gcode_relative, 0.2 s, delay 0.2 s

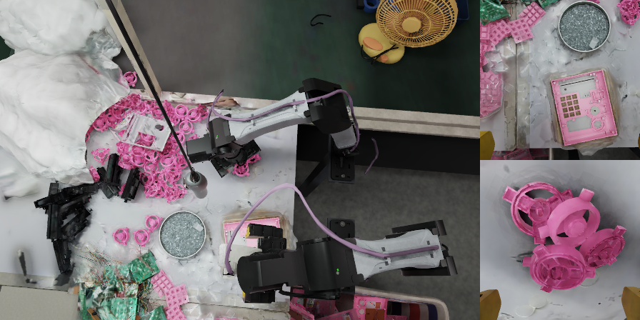R 323 -84 73, -14 -7 -99, -77 -62 16, 80. L 275 203 310, 46 -1 -89, 1 -100 2, 94. Camera 295 203 1088, 2 -27 -96, -100 -8 0

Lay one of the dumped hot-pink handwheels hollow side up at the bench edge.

T1 G91 G1 X-3.1 Y0.3 Z-14.5 A-0.2 B2.5 C-0.1 S79.4
